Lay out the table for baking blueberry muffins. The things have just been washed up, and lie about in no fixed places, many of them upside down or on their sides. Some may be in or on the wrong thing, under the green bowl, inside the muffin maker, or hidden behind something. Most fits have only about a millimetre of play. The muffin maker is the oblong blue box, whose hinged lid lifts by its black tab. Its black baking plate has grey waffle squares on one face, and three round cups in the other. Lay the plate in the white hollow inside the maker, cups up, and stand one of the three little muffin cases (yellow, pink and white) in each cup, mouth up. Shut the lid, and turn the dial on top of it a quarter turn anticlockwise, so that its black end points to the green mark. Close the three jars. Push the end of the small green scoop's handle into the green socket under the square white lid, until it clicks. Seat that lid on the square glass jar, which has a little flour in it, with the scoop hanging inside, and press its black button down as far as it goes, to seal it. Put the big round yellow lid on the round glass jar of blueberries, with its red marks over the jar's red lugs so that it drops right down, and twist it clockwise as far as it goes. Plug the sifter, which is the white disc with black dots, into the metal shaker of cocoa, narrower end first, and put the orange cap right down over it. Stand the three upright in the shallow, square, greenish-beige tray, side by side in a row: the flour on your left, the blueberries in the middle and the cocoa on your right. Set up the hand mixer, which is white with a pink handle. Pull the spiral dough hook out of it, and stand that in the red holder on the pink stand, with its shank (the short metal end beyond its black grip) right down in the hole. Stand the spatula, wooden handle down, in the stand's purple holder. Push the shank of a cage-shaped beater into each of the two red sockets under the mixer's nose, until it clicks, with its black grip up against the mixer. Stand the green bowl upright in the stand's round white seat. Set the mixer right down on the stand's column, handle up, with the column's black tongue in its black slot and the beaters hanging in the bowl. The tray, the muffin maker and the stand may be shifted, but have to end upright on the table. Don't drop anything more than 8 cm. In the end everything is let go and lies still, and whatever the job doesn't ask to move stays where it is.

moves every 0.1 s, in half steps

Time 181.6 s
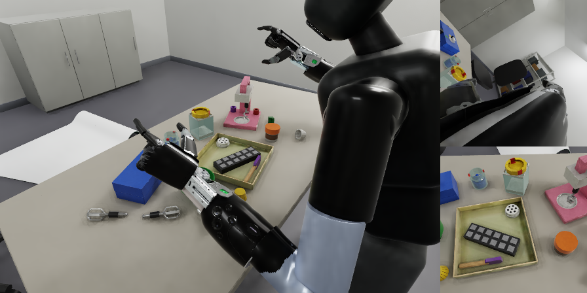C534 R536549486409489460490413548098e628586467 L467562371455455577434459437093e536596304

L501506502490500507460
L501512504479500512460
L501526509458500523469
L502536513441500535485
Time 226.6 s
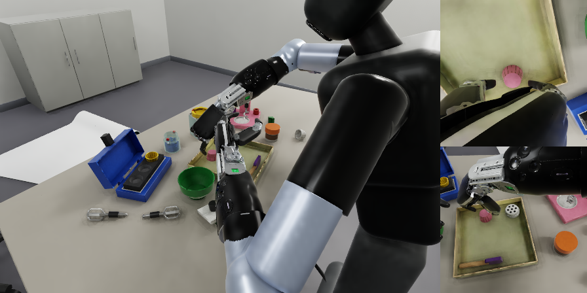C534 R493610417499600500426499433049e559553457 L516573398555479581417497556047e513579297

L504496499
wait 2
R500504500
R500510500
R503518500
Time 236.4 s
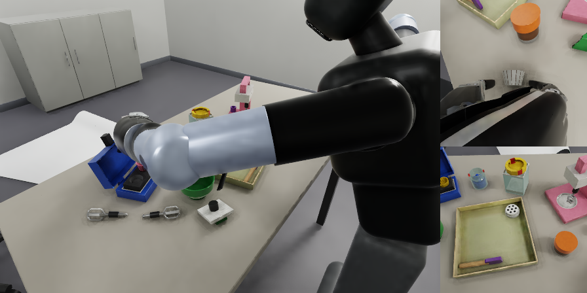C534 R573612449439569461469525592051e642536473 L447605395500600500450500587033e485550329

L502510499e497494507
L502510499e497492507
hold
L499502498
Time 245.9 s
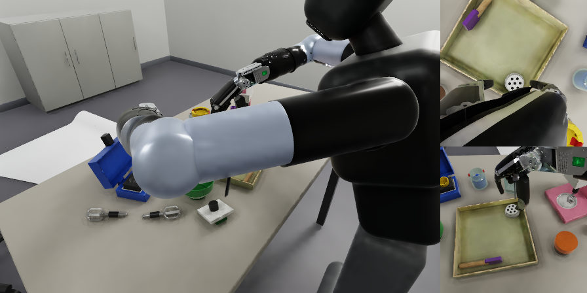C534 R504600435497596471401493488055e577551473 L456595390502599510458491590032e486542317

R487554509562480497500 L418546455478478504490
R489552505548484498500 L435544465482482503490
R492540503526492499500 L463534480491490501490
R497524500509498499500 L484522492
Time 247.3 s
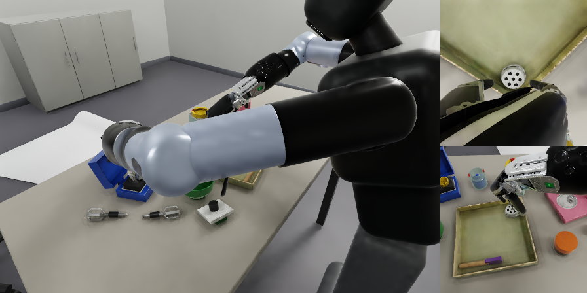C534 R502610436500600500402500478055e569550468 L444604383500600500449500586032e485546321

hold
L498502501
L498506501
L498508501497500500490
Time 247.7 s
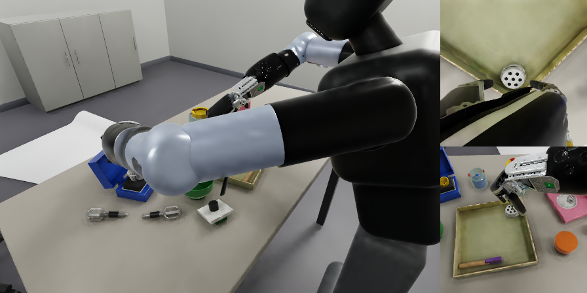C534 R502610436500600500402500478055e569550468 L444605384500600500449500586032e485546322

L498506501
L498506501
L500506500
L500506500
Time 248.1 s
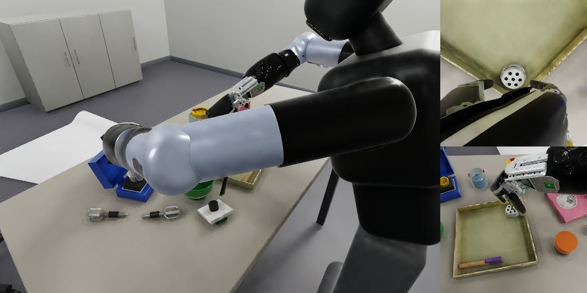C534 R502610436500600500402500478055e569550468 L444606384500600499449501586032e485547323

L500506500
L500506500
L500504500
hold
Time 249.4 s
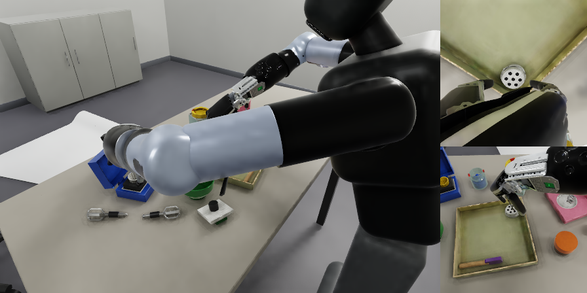C534 R502610436500600500402500478055e569550468 L444606384500600499449501586046e485547323

hold
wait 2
L500492500
L500484500
L500464503
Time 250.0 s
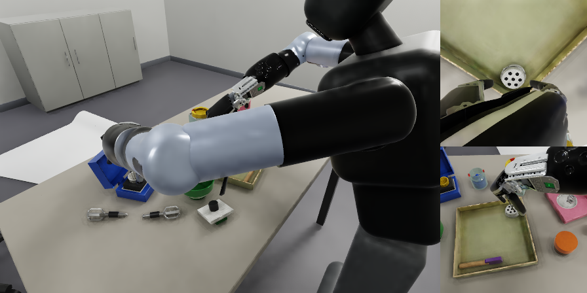C534 R502610436500600500402500478055e569550468 L444604383500600498449502586046e485546322

L501448504
L489442513500514507500
L481442521501526514500
L466446535499544526486
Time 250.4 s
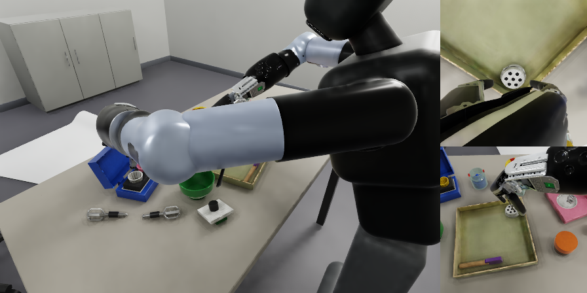C534 R502610436500600500402500478055e569550468 L441593386492600498463499593046e485542324

L455448544498560536486
L453448551498564538493
L453448551497564537500
L459464542498552531500
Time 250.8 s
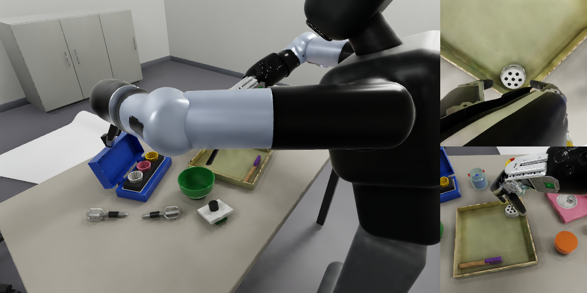C534 R502610436500600500402500478056e569550468 L431584396466594506510498599037e484539333

L463480534499540526500
L475498520499524513500
L488506511501508504500
L495504504
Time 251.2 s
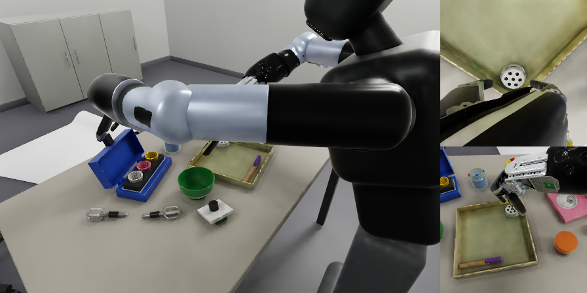C534 R502610436500600500402500478056e569550468 L427583400459591510525500597037e484539340

hold
hold
hold
L497504502
L494508502
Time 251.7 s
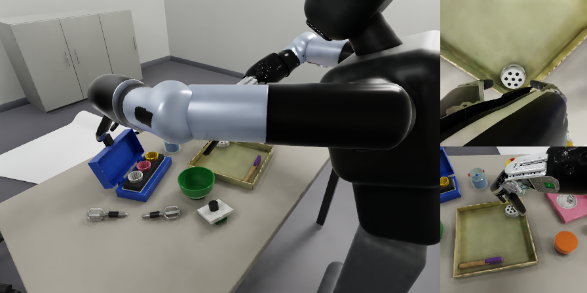C534 R502610436500600500402500478056e569550468 L426584400459590511525500597037e484540341

L492516503
L491524501
L493524500
L494516499
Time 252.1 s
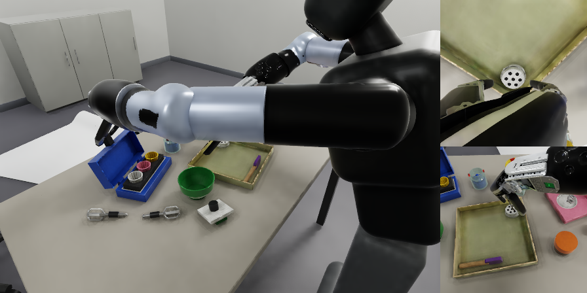C534 R502610436500600500402500478056e569550468 L425587400458590511525499597037e484542344

L497508500499500498480
L500504500499500498480
L502502499500500500494
hold
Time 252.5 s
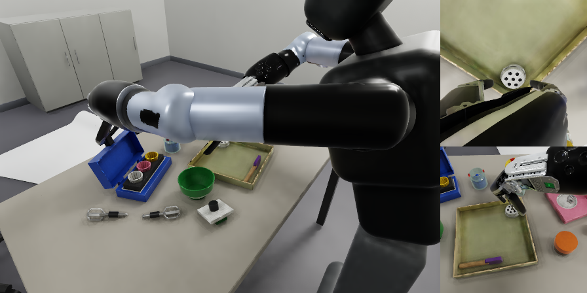C534 R502610436500600500402500478056e569550468 L424588400459590511525500597018e485542344

hold
hold
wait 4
L504498499501500504500
L509496499501500509500
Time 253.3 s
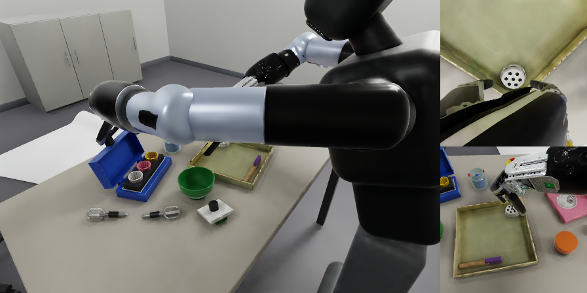C534 R502610436500600500402500478056e569550468 L425588400457589511524500597018e484542342

L519494496504502519500
L528490495506502525500
L536490492508502529500
L540492491508502531500
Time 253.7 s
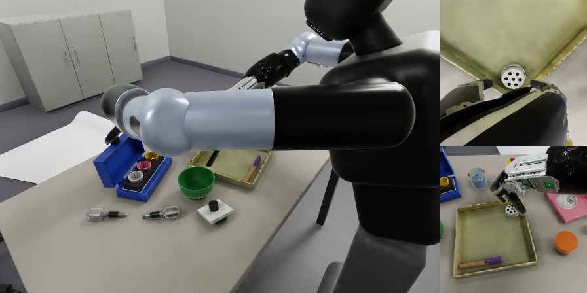C534 R502610436500600500402500478056e569550468 L431586399440578516524499597018e484539330

L543494488507502530500
L546496489505502528500
L542500490506502525500
L536502492506502523500
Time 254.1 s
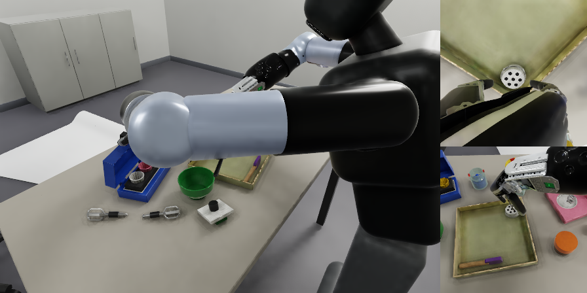C534 R502610436500600500402500478056e569550468 L439585397425563519525500597018e485536322

L525504494504500516500
L516504498503500510500
L509502499
L504502499
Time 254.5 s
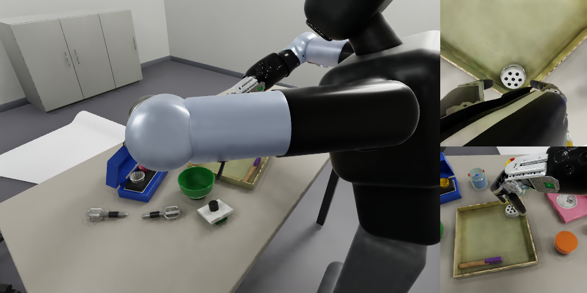C534 R502610436500600500402500478056e569550468 L442585396421558520524499597018e486536320

hold
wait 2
L507502500501500504500
L513504498501500509500
L530508493503502518500
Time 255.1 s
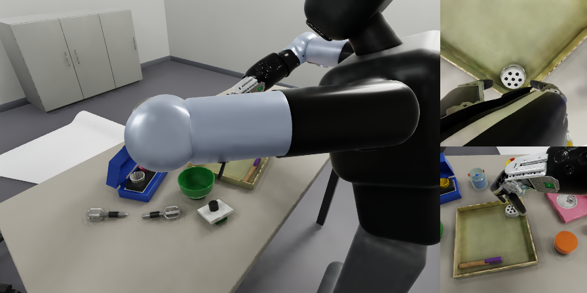C534 R502610436500600500402500478056e569550468 L444586395418553521524500597018e486536319

L542512490506502523500
L546518489504502516500
L546524489503500510500
L545530490
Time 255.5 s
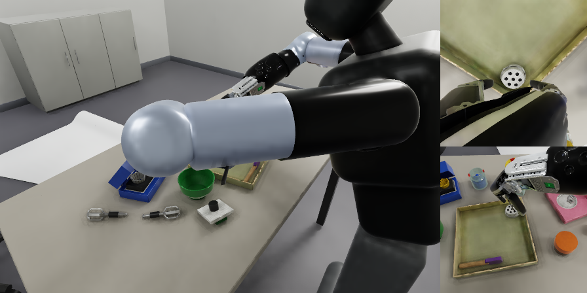C534 R502610436500600500402500478056e569550468 L452589393412542523524499597019e486537317

L542536490
L539542492
L536546492
L529544492
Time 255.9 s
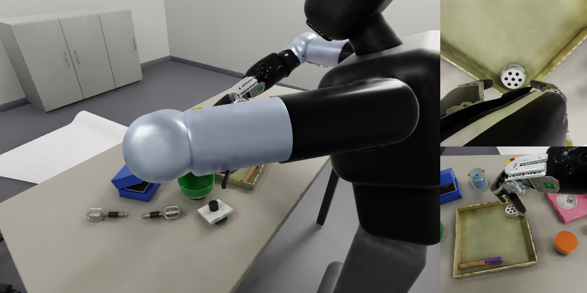C534 R502610436500600500402500478056e569550468 L460597391412542523525499597019e486540318

L523540494
L514534495
L509528496
L503518498
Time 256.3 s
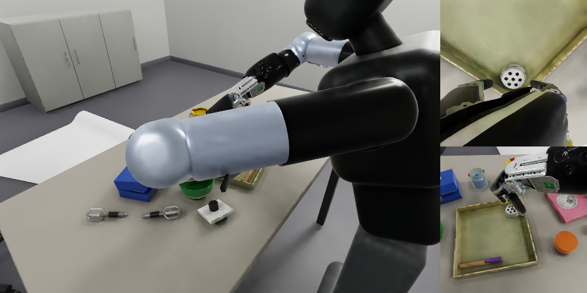C534 R502610436500600500402500478056e569550468 L463604390412543523525499597019e486543319

L502510499
L500504500
hold
hold
hold
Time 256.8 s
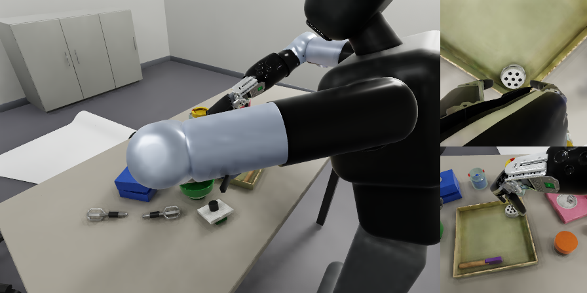C534 R502610436500600500402500478056e569550468 L463605390412543523525499597019e486544320

L497500500500500500525
L497500500500500500525
L498498501501500502512
hold
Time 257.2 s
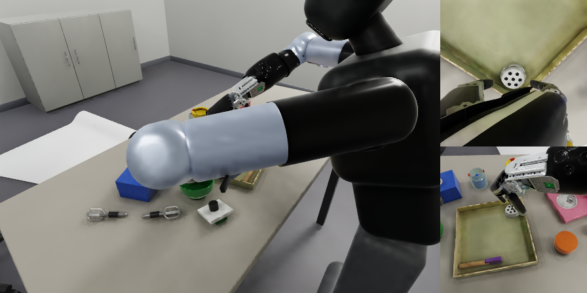C534 R502610436500600500402500478056e569550468 L463605390412542523525499597035e486544319

hold
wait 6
L508496497
L515494497
L530486493
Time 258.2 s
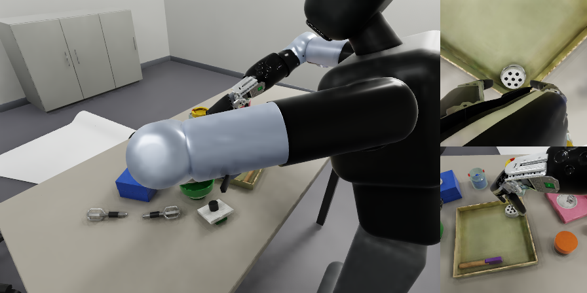C534 R502610436500600500402500478056e569550468 L466604390412542523525499597035e486543319

L542478490499500498500
L529478496494502482500
L512478506491502467500
L480474520488500449518
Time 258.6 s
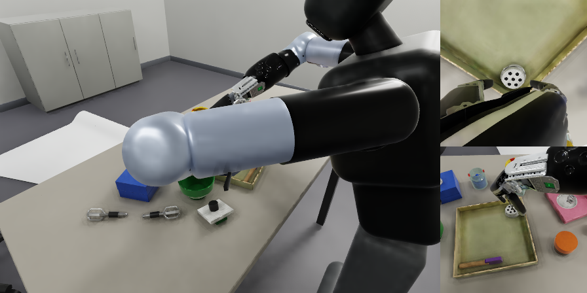C534 R502610436500600500402500478056e569550468 L470600390422560520525501597039e486540317

L458478530484500433518
L443476534483498428510
L445478537484498426500
L444478538485498424500
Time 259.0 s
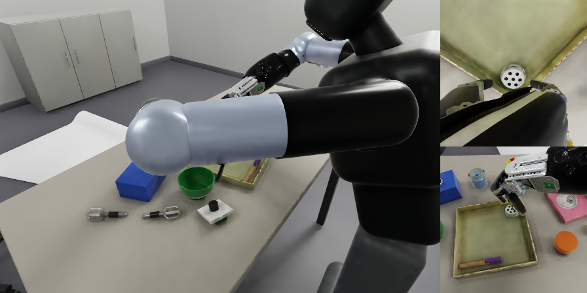C534 R502610436500600500402500478056e569550468 L459596396467594507525501597050e485539324

L444478538485500427500
L453490531487498441500
L463502527489498451500
L481512514495498472500
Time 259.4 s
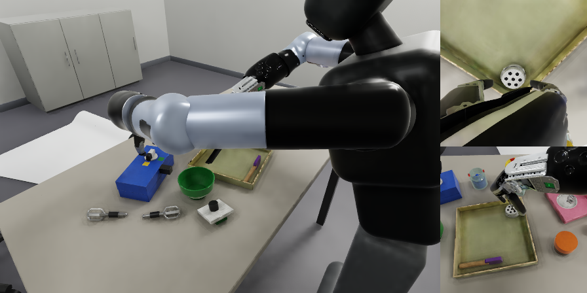C534 R502610436500600500402500478056e569550468 L451596401507600498525500597050e484544341

L493512507499498491500
L498508501
hold
hold
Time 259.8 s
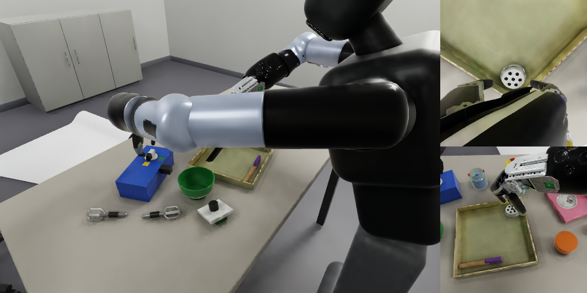C534 R502610436500600500402500478056e569550468 L450597402510599497524501597050e485546344

hold
L503504500
L503510500
L503518500
L502524499
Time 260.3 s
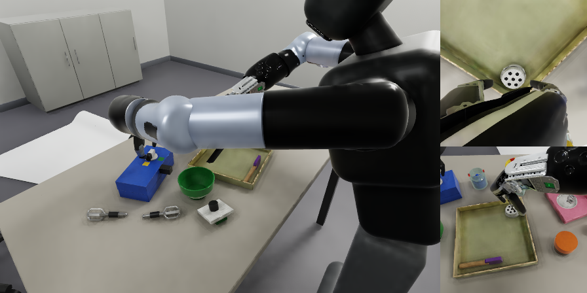C534 R502610436500600500402500478056e569550468 L451599402510599497525500597050e485547344

L502520499
L502514499
L502508499500500500460
L500504497500500500460
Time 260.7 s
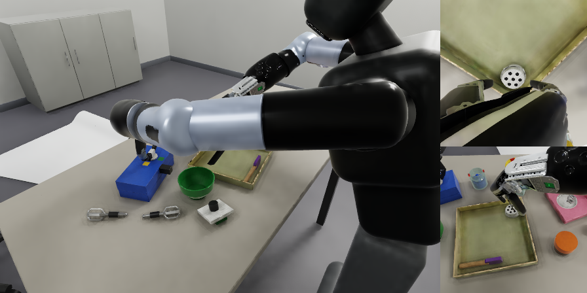C534 R502610436500600500402500478056e569550468 L451602402510599497525500597033e485548344

L500502500500500500471
L500502500500500500471
L500500500500500500471
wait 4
L500502500500490500490
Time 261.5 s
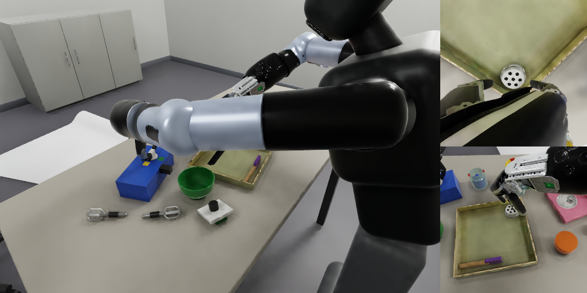C534 R502610436500600500402500478056e569550468 L451602402510599497523500597033e485548344

L500502500500482500490
L500502500500466500490
L500502497500452500490
L502502496500448500490
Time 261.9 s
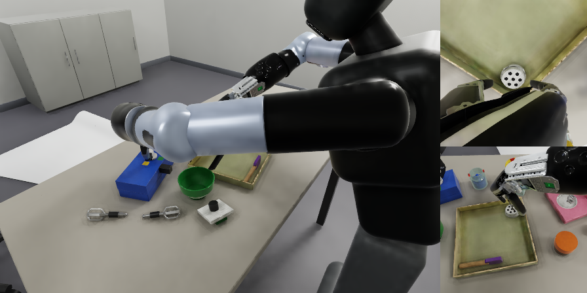C534 R502610436500600500402500478056e569550468 L451602402510600500499500600033e485548340

L502502496499446498490
L500502497500444497490
L502502496499444498490
L502502496500444500490
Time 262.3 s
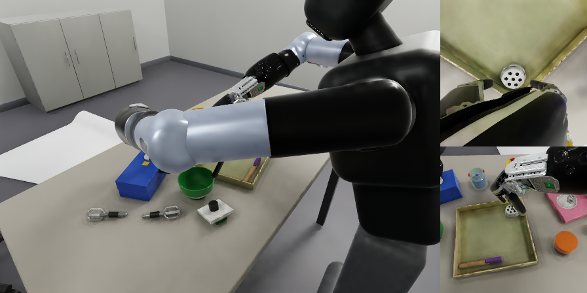C534 R502610436500600500402500478056e569550468 L450602402509599505453499588033e484548334

L502502496500444500490
L502502496499444498490
L502502496499446498490
L502502496499446498490
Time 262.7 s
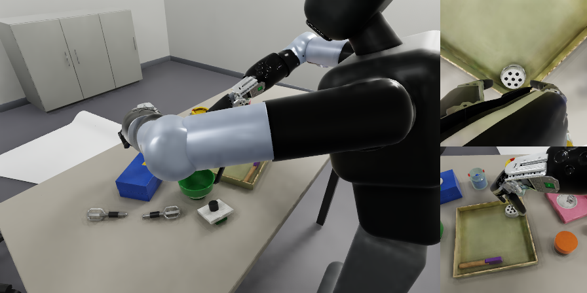C534 R502610436500600500402500478056e569550468 L450602402505599509420499561033e485549331

L502502496500444497490
L502502496500446497490
L500502497500448500490
L502502499500464500490
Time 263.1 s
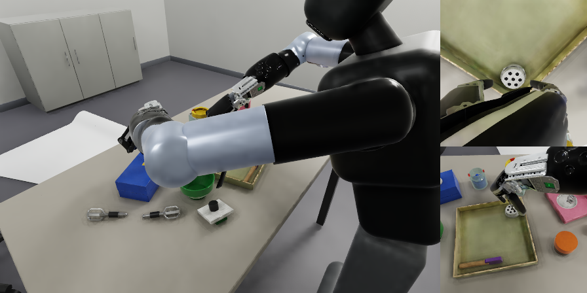C534 R502610436500600500402500478056e569550468 L450602402502599510403499526033e485550331

L502504499499478498490
L502502499500488497490
L502502496e496468508
L502502496
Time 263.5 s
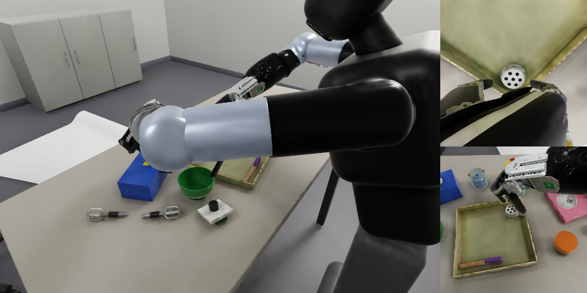C534 R502610436500600500402500478056e569550468 L451602402502599511402500519033e484546332

L502504496
L500504497
L500502497
L500502497
L500504497
L500504497499500498525
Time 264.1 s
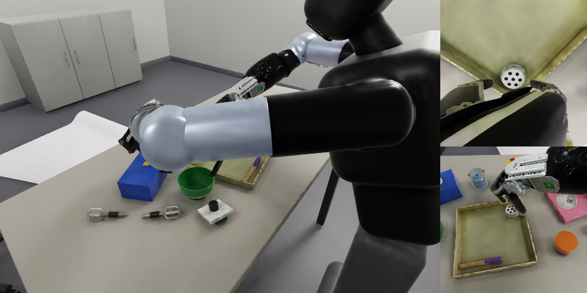C534 R502610436500600500402500478056e569550468 L451602402502599511402500519033e484546333

L500502497499500498525
L500502497499500498519
L502500499500500500505
hold
